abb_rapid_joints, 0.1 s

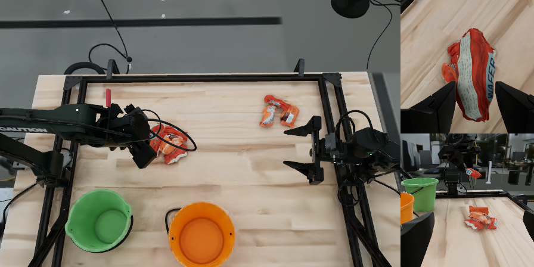R joints -2 0 2 -1 3 -3, 24 -217 205, 10 99 1, 99 -10 3, 80. L joints 1 74 66 -59 -20 -33, 62 172 203, 34 -38 -86, -78 -62 -4, 33. Camera -288 21 1040, 39 0 -92, -1 -100 0
T_ROB_R: MoveAbsJ [-2.4,0.0,1.7,-0.9,3.2,-2.7], vmax, fine, tool0;
T_ROB_R: g_MoveTo 79.8;
T_ROB_L: MoveAbsJ [1.1,73.6,65.7,-59.0,-20.5,-33.3], vmax, fine, tool0;
T_ROB_L: g_MoveTo 33.1;

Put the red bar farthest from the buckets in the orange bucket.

T_ROB_L: MoveAbsJ [0.8,73.8,66.3,-59.1,-20.7,-33.4], vmax, fine, tool0;
T_ROB_L: g_MoveTo 0.0;
